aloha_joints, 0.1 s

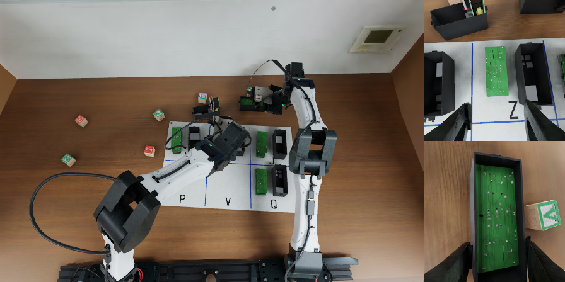R joints -6 155 141 -55 -29 -87, 595 -219 31, 34 46 -82, 94 -12 31, 48. L joints -45 113 82 -27 -24 -32, 388 -51 106, 62 -6 -78, -11 -99 0, 47. Camera -6 -3 899, 45 -2 -89, -3 -100 0
[-0.790, 1.977, 1.423, -0.465, -0.416, -0.551, 0.49, -0.096, 2.701, 2.453, -0.968, -0.509, -1.523, 0.50]

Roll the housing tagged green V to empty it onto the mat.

[-0.796, 1.928, 1.431, -0.495, -0.412, -0.583, 0.50, -0.093, 2.573, 2.325, -1.029, -0.511, -1.523, 0.28]
